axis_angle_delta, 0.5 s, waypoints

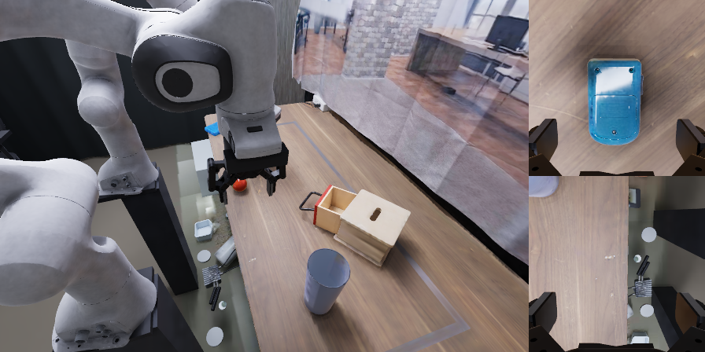R 325 -251 300, -3 1 -100, -100 3 3, 85. L 476 204 84, 0 -1 -100, -68 -74 1, 85. Camera 252 -593 658, 23 72 -66, 95 -30 0

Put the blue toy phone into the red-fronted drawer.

left position: 0.2 0.1 -5.7; rotation: 0.75 0.08 -0.65 0.7
